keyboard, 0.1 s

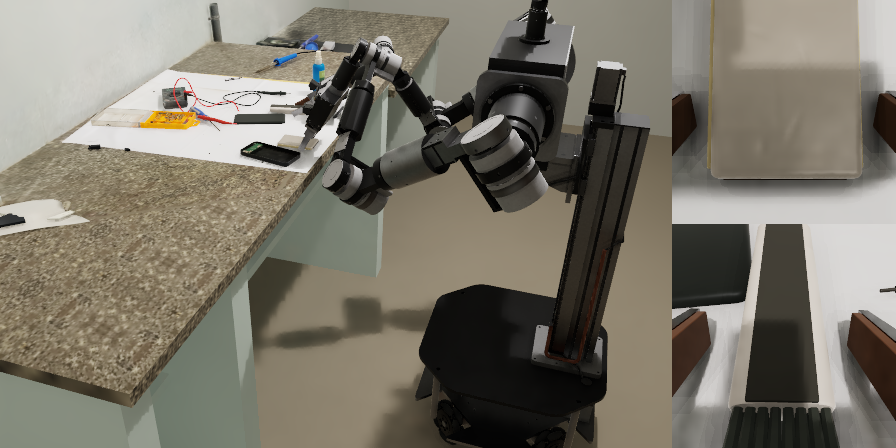R -112 761 1933, -86 51 9, 10 0 100, 58. L -75 761 1706, -45 88 14, 30 0 96, 74. Base. Camera 778, 0 51 86, 100 0 0

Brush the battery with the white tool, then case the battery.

R> x7 L> x4
